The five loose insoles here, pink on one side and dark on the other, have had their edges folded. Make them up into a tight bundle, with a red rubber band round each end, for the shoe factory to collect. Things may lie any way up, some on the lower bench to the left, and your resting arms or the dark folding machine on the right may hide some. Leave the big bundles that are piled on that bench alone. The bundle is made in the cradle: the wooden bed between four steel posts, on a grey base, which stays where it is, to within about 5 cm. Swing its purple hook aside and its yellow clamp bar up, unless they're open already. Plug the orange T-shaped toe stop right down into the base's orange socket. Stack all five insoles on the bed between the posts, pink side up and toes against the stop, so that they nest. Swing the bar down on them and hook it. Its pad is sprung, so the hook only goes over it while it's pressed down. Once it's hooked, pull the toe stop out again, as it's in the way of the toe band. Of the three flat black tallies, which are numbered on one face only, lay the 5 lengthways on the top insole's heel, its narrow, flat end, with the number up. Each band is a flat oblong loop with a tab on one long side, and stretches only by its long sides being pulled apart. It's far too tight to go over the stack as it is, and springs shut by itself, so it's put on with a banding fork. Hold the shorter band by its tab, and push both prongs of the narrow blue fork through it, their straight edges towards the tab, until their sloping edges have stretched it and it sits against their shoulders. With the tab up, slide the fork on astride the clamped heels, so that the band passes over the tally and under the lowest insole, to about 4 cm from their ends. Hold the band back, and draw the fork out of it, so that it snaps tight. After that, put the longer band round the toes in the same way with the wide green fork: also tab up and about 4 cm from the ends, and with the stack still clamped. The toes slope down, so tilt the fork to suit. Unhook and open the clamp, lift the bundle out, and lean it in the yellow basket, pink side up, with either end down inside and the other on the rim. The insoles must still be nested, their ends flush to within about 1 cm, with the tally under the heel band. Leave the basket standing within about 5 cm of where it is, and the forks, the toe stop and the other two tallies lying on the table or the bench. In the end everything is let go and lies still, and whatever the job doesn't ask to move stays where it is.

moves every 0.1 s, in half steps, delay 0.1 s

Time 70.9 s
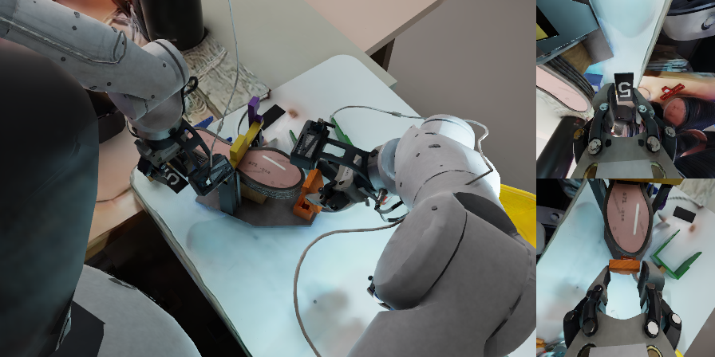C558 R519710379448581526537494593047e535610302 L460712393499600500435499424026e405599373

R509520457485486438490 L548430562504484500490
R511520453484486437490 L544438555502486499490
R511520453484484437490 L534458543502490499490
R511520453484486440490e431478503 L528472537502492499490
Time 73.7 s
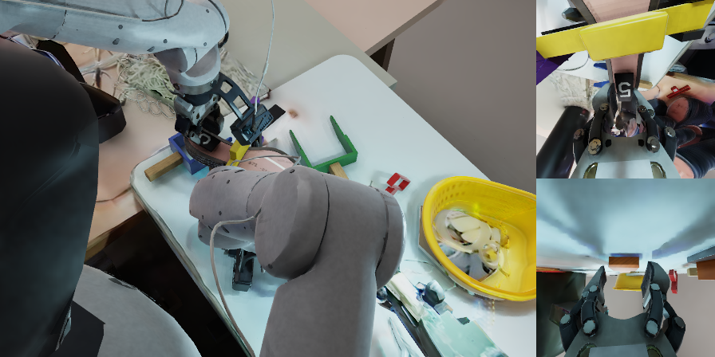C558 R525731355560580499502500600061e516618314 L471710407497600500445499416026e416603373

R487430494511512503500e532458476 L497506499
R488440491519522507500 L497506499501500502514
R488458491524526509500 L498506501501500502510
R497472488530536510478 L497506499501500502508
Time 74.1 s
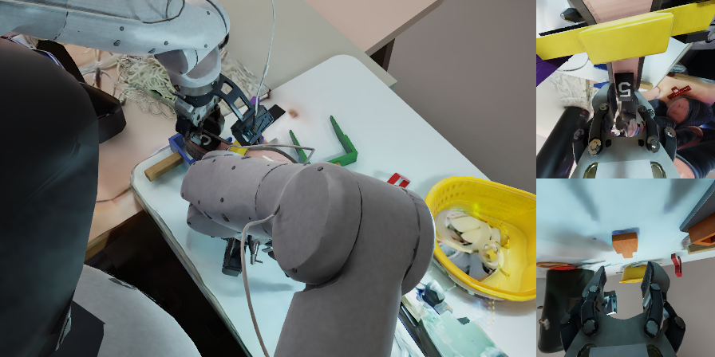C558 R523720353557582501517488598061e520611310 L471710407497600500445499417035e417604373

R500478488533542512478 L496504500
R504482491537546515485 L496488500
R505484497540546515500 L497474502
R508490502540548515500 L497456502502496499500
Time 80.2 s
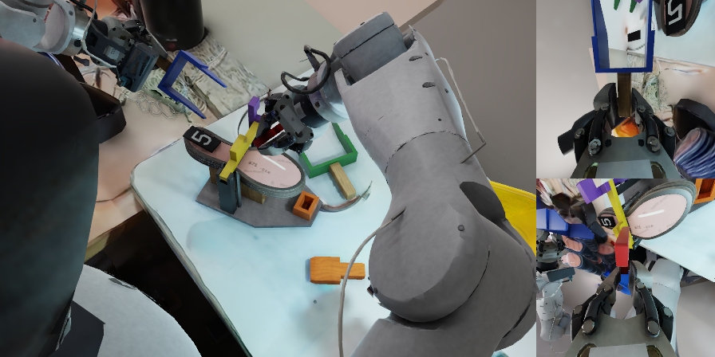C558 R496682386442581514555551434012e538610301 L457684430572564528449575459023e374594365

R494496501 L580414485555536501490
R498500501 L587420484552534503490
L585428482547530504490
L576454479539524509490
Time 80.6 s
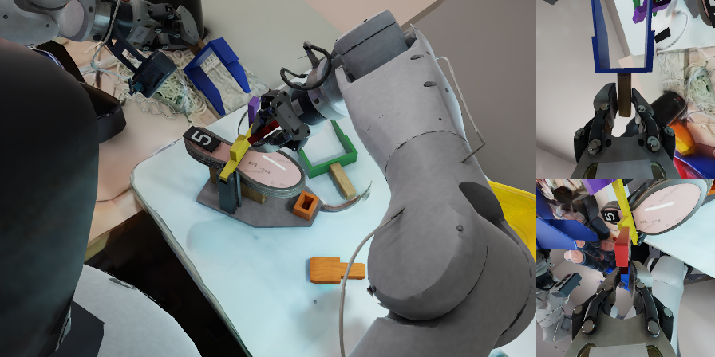C558 R494681386440579513554552434012e538611302 L473669427578554531442582503023e380587362

L568474472530520514490
L551490473519514516490
L538496478513510513490
L518498491507504507490
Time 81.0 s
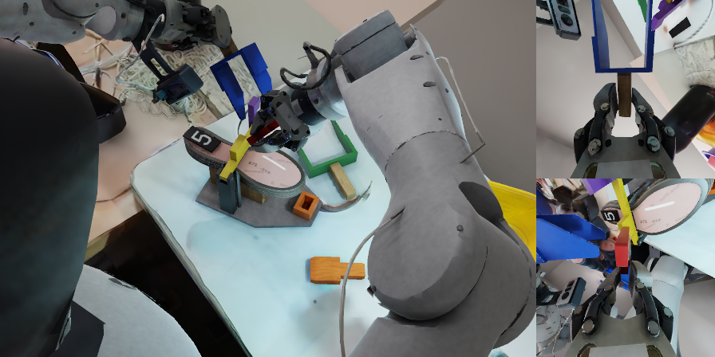C558 R494681386440579513554552434012e538611302 L486664421577556530436573526023e390582359

L506498499
hold
L499496503
L499496503
L499496503
L499496503
L499496503
hold
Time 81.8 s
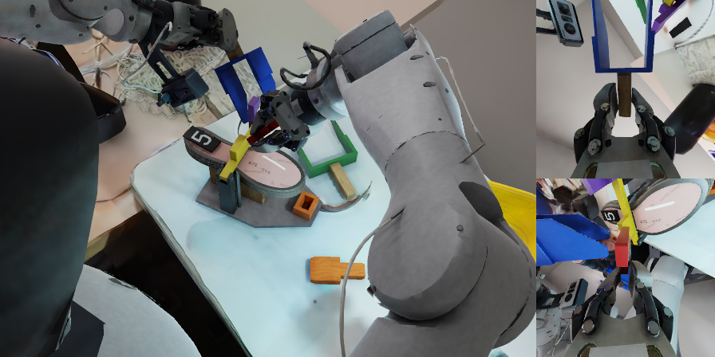C558 R494681386440579513554552434012e538612302 L486664421576557531436572527023e392581359

hold
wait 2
L499506503496500498490
L499512503491502494490
L499516503490502492490
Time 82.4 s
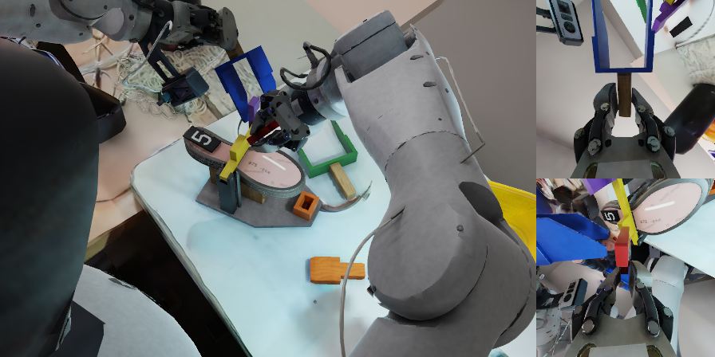C558 R494681386440579513554552434012e538612302 L486664421577556530436573527023e392582359

L502512499494500494490
L505508492
L505504490
L505506490
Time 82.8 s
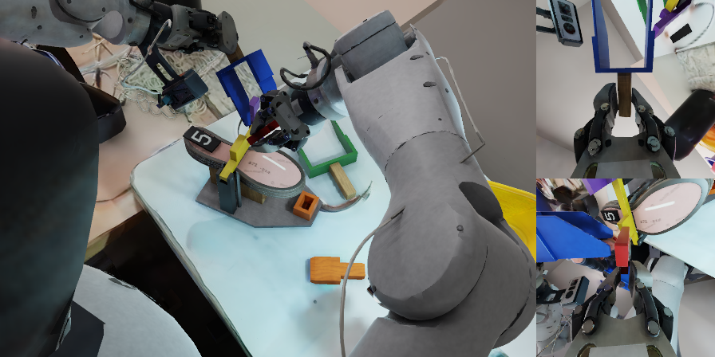C558 R494681386440579513554552434012e538612302 L486667421579555528439575524023e391584361

L508504490
L508504490
L510502489
L513502490
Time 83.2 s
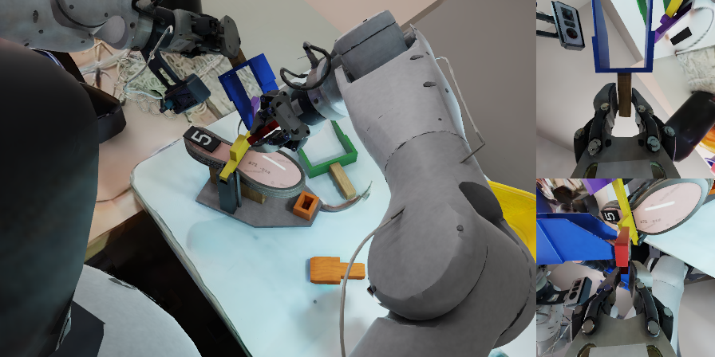C558 R494681386440579513554552434012e538612302 L488667419579555528439575524023e391583361

L511502488
L507506489
L505504492
L502502496
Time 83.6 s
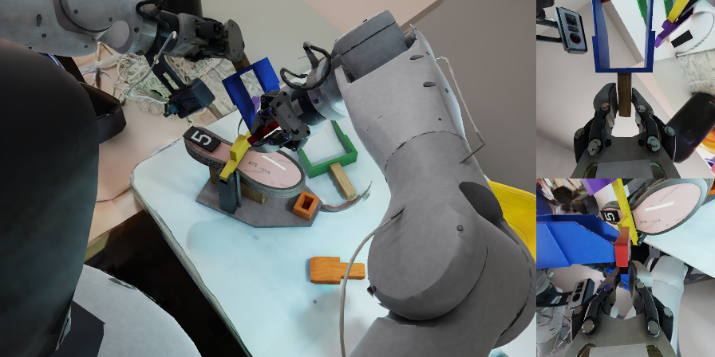C558 R494681386440579513554552434012e538612302 L489667418579555528439575524022e392583361

L502502496
L502502496
L502502496
L502502496
L502502496
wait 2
L500508496498498497490
L497514492495496492490
L496518490492496491490
L496518490492496491490
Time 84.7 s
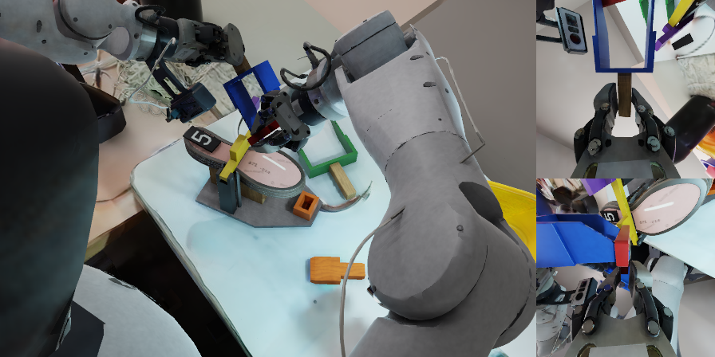C558 R494681386440579513554552434012e538612302 L489669417580553529441578522022e392584362

L497520488492496491490
L497520488492496491490
L498520489493496493490
L502516487495498496490
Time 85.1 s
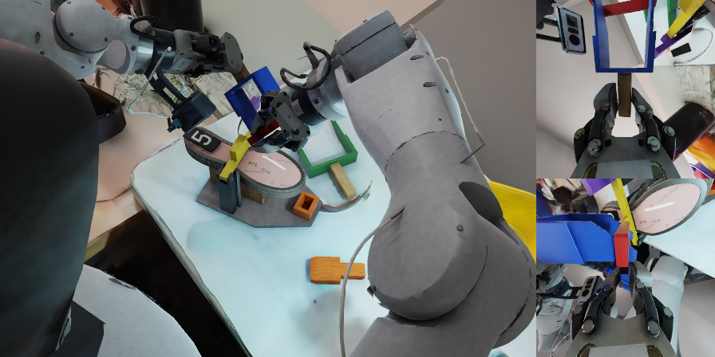C558 R494681386440579513554552434012e538612302 L489672416582549529446583516022e390587364

L507514484
L511514484
L513514483
L511514484
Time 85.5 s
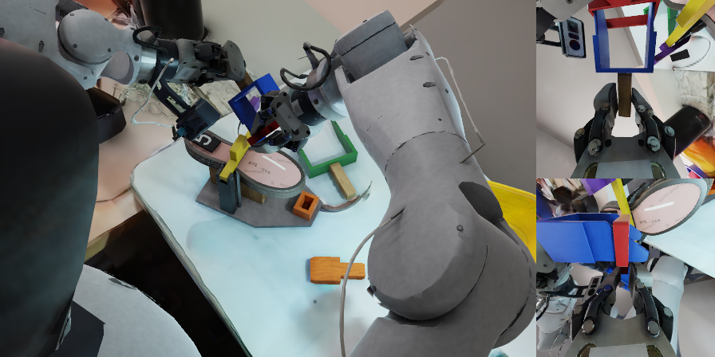C558 R494681386440579513554552434012e538612302 L490675413583548529447584514022e391588365

L508512483
L508512486
L506510487
L505508490
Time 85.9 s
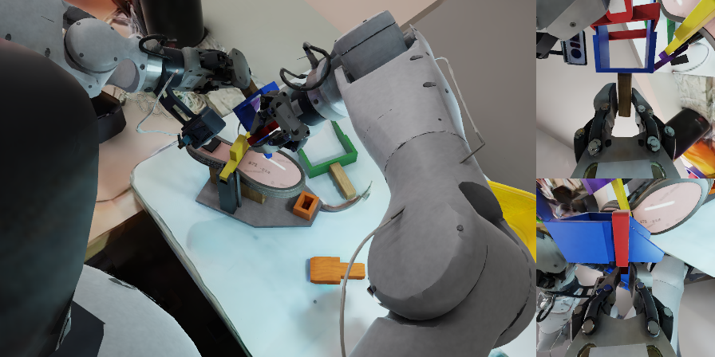C558 R494681386440579513554552434012e538612302 L492676411583548529447584514022e393588366

L504508491
L503506493
L501504497
hold
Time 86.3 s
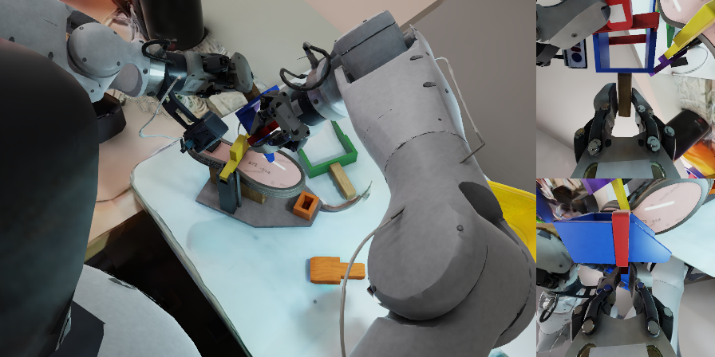C558 R494681386440579513554552434012e538612302 L493677410583548529447584514022e394589366

hold
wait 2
R501500502500500500527
R501500502500500500527
R500502500500500500522
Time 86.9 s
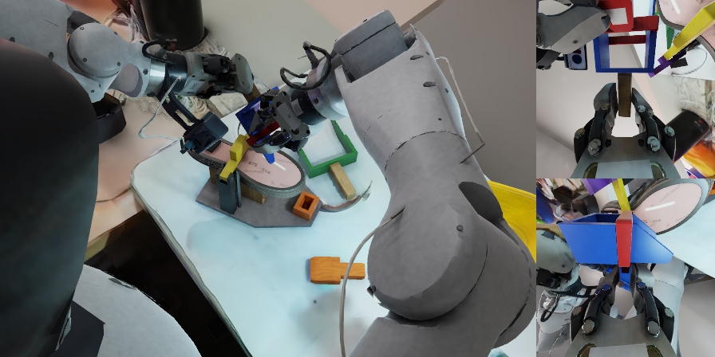C558 R494681386440579513554553434024e538612302 L493677410583548528447583514022e394589366

R498504497500500500505 L498498504
R501494490 L498498504
R506484482 L499498503
R509470476 L494494501
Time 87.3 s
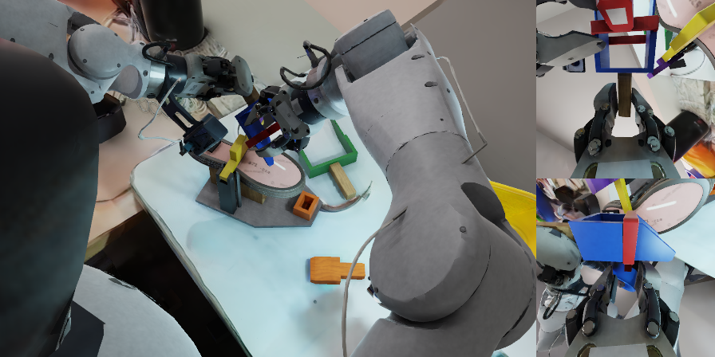C558 R494680386439578514554553435038e539610301 L493678409583548528447583514022e394589366

R508464471 L486490500
R508466474 L483482499
R505474478 L483478499
R503490486 L478482507494496501490
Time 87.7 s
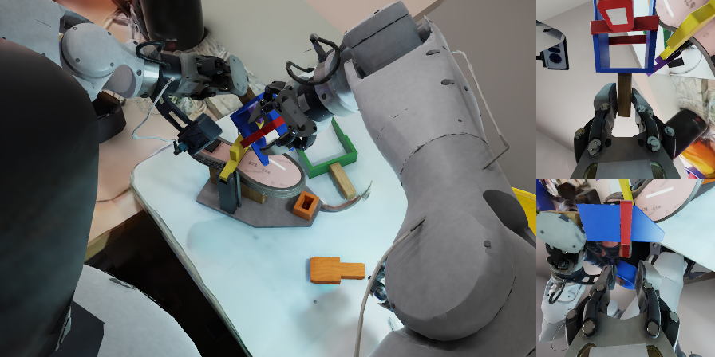C558 R496672381440578514554553435038e541606296 L490676408583549528446583514022e391587364

R502498492 L472488512485494502490
R496510498502492496505 L458494524474488504490
R492514503509484492500 L446496531466484507490
R484522512520474487500 L432506538457478510490
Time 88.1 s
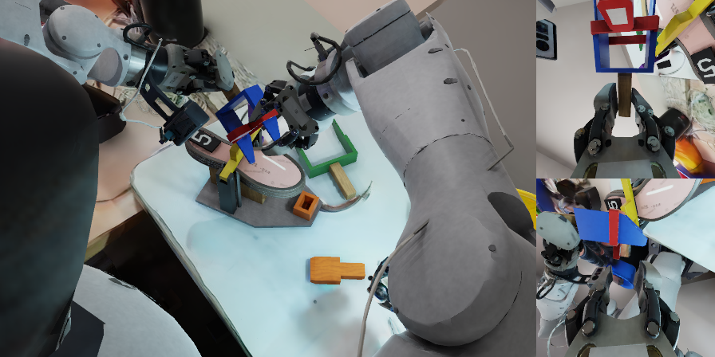C558 R496672381440579514557554438040e540605296 L484676410579556524443582499022e386587363

R478526518527466486500 L422514541451476512490
R473530521531460481500 L416528543449476513490
R472532522536456478500 L414536547449474513490
R470530523538454478500 L411554546447474514490
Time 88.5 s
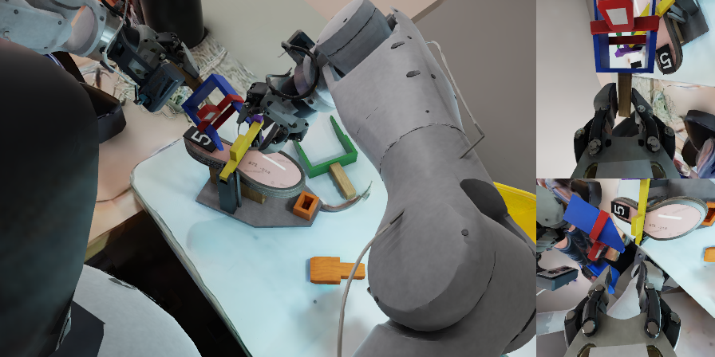C558 R491677387447583519578556473042e536606299 L466682416569572510438566457022e381590364

R470530521537454480500 L411564546446474515490
R469530522534456479500 L413574545447474514490
R469530522536456478500 L416580543450476514490
R470530521536454478500 L428574535456480513490
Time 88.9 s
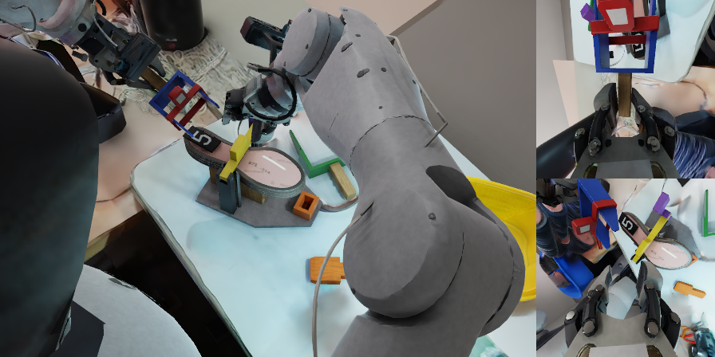C558 R486680392452584525588547511042e532606302 L452693423562578493441541430022e383597370

R472532520536454478500e484506512 L440566532464482510490
R473532521536456478500e484508512 L458562524475486509490
R468534520535454481500 L473566517483490506490
R468536520536454478500 L492566505489494502490
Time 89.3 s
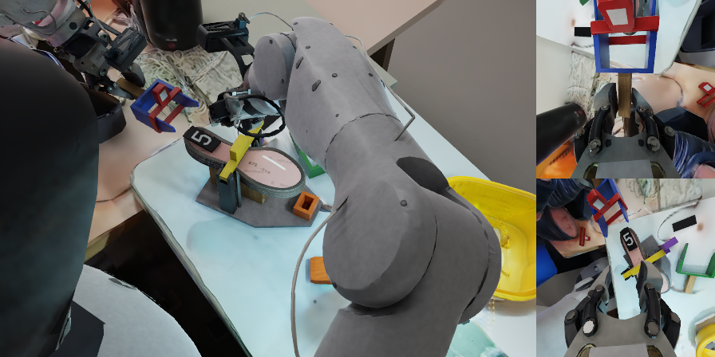C558 R481685398456583534583524550042e528606304 L441706427558579481447518417022e388610377

R474542519536456478500 L503566501
R475544516532460480500 L507552496
R478548514529464482500 L506538499
R483546511521472485500 L504516502e514512503
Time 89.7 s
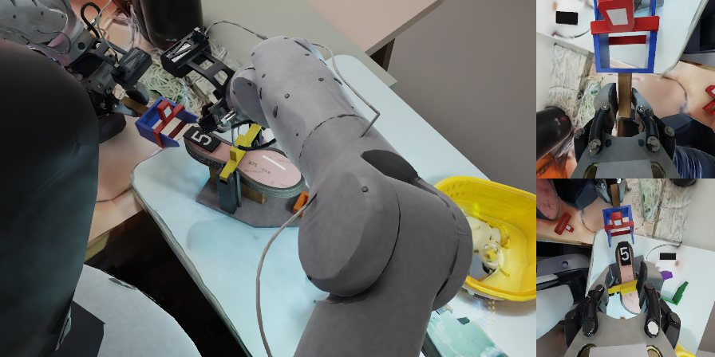C558 R476691403456579543565495576042e524608307 L441718427558579479449515415022e391618380

R489546505514478489500e505530516 L502504503
R494530501506490494500e511524510
R497512499 L500496504
L500496504
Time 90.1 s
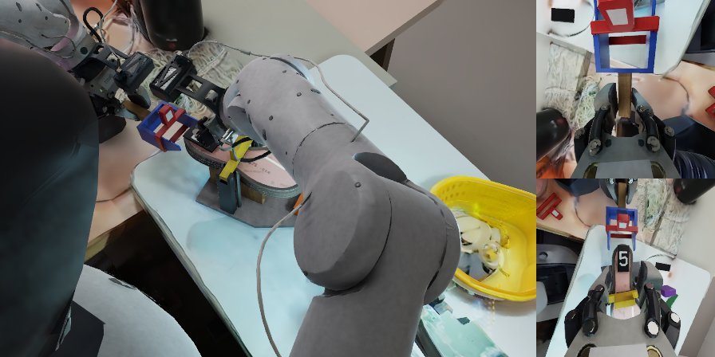C558 R473697404455578544554485582042e523611309 L441720427558579479449515415022e393620380

R504504500
R504506500
R504506500
R502504499
hold
R503504501
R502504499
R502504499
R502504499
R502504499
R502504499
R502504499
R501504497
R501504497
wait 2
L505498497498500504490
L507496493497500507490
L512494493498500508490
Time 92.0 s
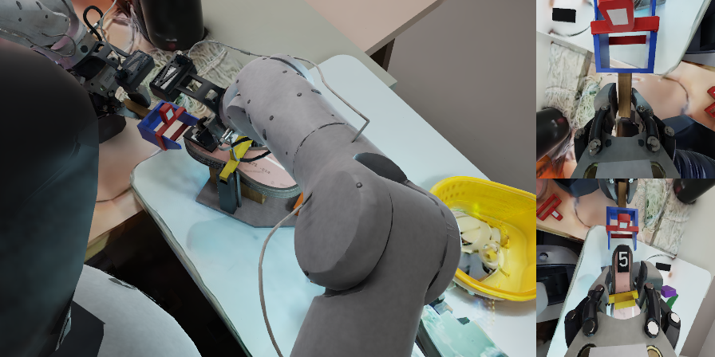C558 R473697404455578544555485582042e524612309 L441719427557579479449514415022e393619380

L511496491
L513500490
Re512508500 L510502489
Re513508499 L513502490
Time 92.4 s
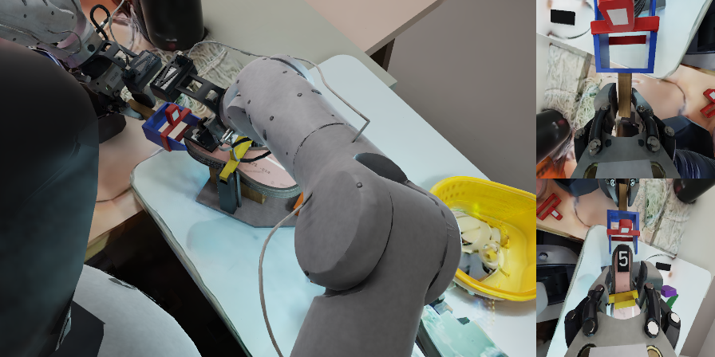C558 R474697404456578544555484582042e524612309 L443718426555581479449512415022e395617380

R496498500 L514500492
R496498500 L513500490
L511500491
L512498493
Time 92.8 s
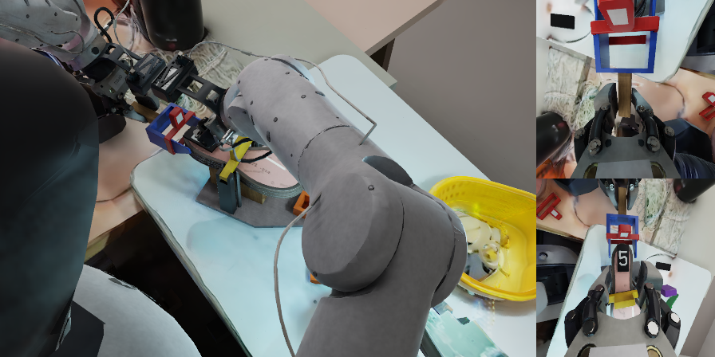C558 R474698404456578544555485582042e525613309 L445718424555581479449512415022e395616380

L514496492
L514496492501500502490
L514496489502500503490
L511496491
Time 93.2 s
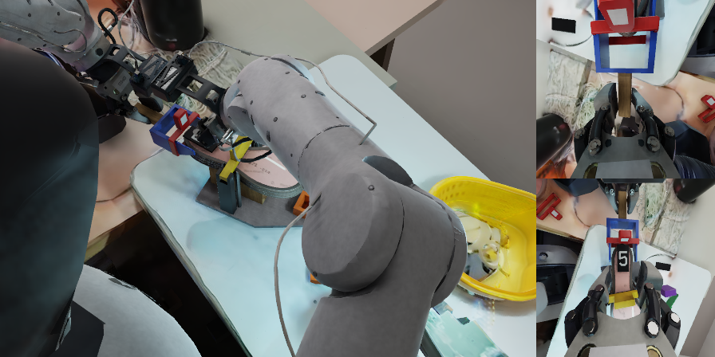C558 R473697404456578544555485582042e525613309 L448718423554582480449512415022e396614379

R498504501 L511496491503502505490e516482495
R498508501 L511498491504502507490e519478493
R497508502 L511496491504502507490
R495510503 L506498491503500505490
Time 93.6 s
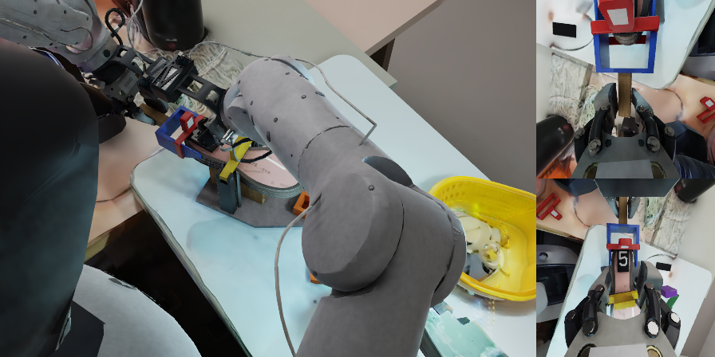C558 R473698404456578544555485582042e525613310 L450717422552583481449513415022e398611378

R496514505e503514505 L508498490503500505490
R497514502e503514505 L510498489
R495512503 L511498491
R497512507 L511502491
